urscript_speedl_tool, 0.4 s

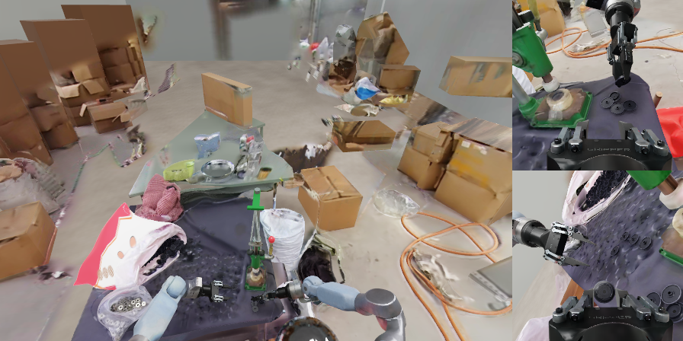R -10 1201 680, -93 36 0, 30 77 56, 31. L -124 1191 704, 79 56 25, 12 26 -96, 44. Camera 1282, 0 55 84, 100 0 0

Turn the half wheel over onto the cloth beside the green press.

speedl(in_tool([0.037, -0.019, 0.033, 0.70, 0.32, 0.44]), a=5) # right
rq_move(207) # right
speedl(in_tool([0.073, 0.038, 0.066, 0.24, 0.87, 0.08]), a=5) # left
rq_move(146) # left
